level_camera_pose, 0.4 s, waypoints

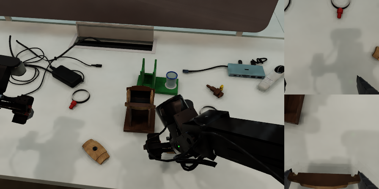R 89 570 349, -3 89 46, 100 -1 8, 80. L -305 460 382, 13 88 46, 96 -1 -26, 86. Camera 611, 0 73 69, 100 0 0
R522642337497589546600499508080 L424615345513588546596499474086

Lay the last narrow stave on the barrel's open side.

R505615356500587549600502496068 L424615345513588546597499474088
